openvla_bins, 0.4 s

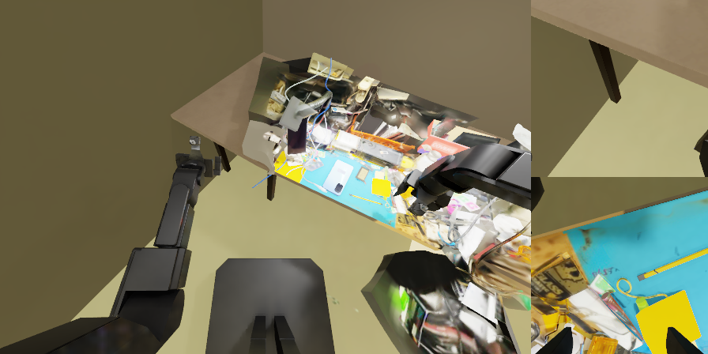R 443 71 531, -1 51 86, -71 -61 35, 55. L -234 -71 640, -7 -45 89, 99 7 12, 99. Base. Camera 597, 0 -50 -86

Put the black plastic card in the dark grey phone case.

128 128 128 128 128 128 141 128 128 128 128 128 128 252 143 123 134
